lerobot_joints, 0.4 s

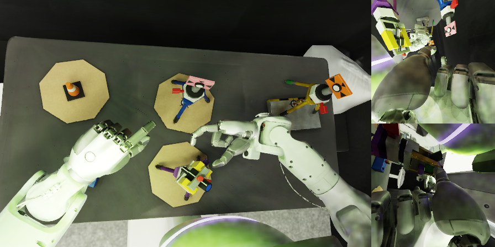R joints 37 -43 39 95 -59 37 16, 331 -14 219, -60 80 -6, -77 -55 33, 67, tips -59 -51 202, -58 -130 201, -29 -73 101, -9 -77 96, 11 -85 87. L joints 27 -81 48 120 -109 -37 16, 393 136 303, 45 -74 -50, 55 -21 81, 29, tips -45 77 195, -45 114 195, -23 80 98, -2 81 92, 15 86 84. Camera 324 163 857, 14 -20 -97, -11 -98 19
{"right_j1.pos": 36.7, "right_j2.pos": -43.3, "right_j3.pos": 39.1, "right_j4.pos": 94.9, "right_j5.pos": -59.3, "right_j6.pos": 37.1, "right_j7.pos": 16.2, "right_grip.pos": 72, "right_thumb_x.pos": -59.4, "right_thumb_y.pos": -50.6, "right_thumb_z.pos": 201.9, "right_index_x.pos": -57.6, "right_index_y.pos": -130.3, "right_index_z.pos": 201.2, "right_middle_x.pos": -29.1, "right_middle_y.pos": -73.5, "right_middle_z.pos": 100.8, "right_ring_x.pos": -9.0, "right_ring_y.pos": -76.8, "right_ring_z.pos": 96.0, "right_little_x.pos": 10.5, "right_little_y.pos": -84.5, "right_little_z.pos": 87.1, "left_j1.pos": 26.6, "left_j2.pos": -80.6, "left_j3.pos": 48.1, "left_j4.pos": 119.5, "left_j5.pos": -108.6, "left_j6.pos": -37.0, "left_j7.pos": 16.3, "left_grip.pos": 31, "left_thumb_x.pos": -45.4, "left_thumb_y.pos": 77.2, "left_thumb_z.pos": 195.5, "left_index_x.pos": -44.7, "left_index_y.pos": 114.1, "left_index_z.pos": 194.7, "left_middle_x.pos": -23.2, "left_middle_y.pos": 80.1, "left_middle_z.pos": 98.2, "left_ring_x.pos": -2.2, "left_ring_y.pos": 81.1, "left_ring_z.pos": 92.5, "left_little_x.pos": 15.0, "left_little_y.pos": 85.7, "left_little_z.pos": 84.0}

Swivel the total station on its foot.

{"right_j1.pos": 35.2, "right_j2.pos": -44.8, "right_j3.pos": 39.6, "right_j4.pos": 97.2, "right_j5.pos": -58.2, "right_j6.pos": 36.0, "right_j7.pos": 15.9, "right_grip.pos": 75, "right_thumb_x.pos": -59.2, "right_thumb_y.pos": -51.0, "right_thumb_z.pos": 201.9, "right_index_x.pos": -57.4, "right_index_y.pos": -129.8, "right_index_z.pos": 201.2, "right_middle_x.pos": -29.1, "right_middle_y.pos": -73.5, "right_middle_z.pos": 100.8, "right_ring_x.pos": -9.0, "right_ring_y.pos": -76.8, "right_ring_z.pos": 96.1, "right_little_x.pos": 10.5, "right_little_y.pos": -84.6, "right_little_z.pos": 87.1, "left_j1.pos": 26.6, "left_j2.pos": -80.6, "left_j3.pos": 48.1, "left_j4.pos": 119.5, "left_j5.pos": -108.6, "left_j6.pos": -37.0, "left_j7.pos": 16.3, "left_grip.pos": 33, "left_thumb_x.pos": -45.2, "left_thumb_y.pos": 77.6, "left_thumb_z.pos": 195.3, "left_index_x.pos": -44.4, "left_index_y.pos": 113.3, "left_index_z.pos": 194.4, "left_middle_x.pos": -23.2, "left_middle_y.pos": 80.1, "left_middle_z.pos": 98.2, "left_ring_x.pos": -2.3, "left_ring_y.pos": 81.2, "left_ring_z.pos": 92.4, "left_little_x.pos": 15.0, "left_little_y.pos": 85.7, "left_little_z.pos": 84.0}
